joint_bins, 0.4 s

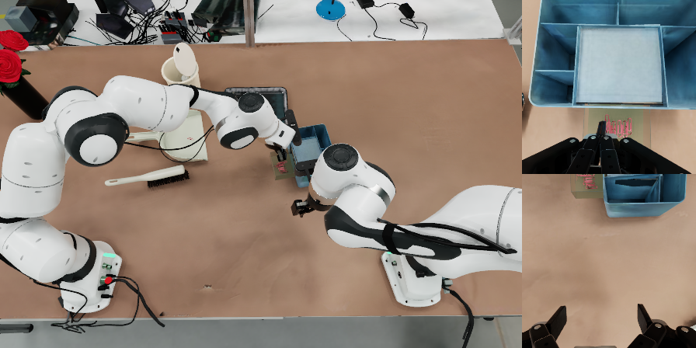R joints 39 -32 33 -161 24 131 42, 113 -196 186, 0 -1 -100, 19 -98 1, 88. L joints -37 44 -26 -99 21 154 9, 372 -118 74, 5 -30 -95, -98 -19 1, 0. Camera -192 -29 1141, 41 -1 -91, -2 -100 0

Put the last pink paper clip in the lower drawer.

128 128 128 128 128 128 128 255 148 115 122 107 127 126 150 69
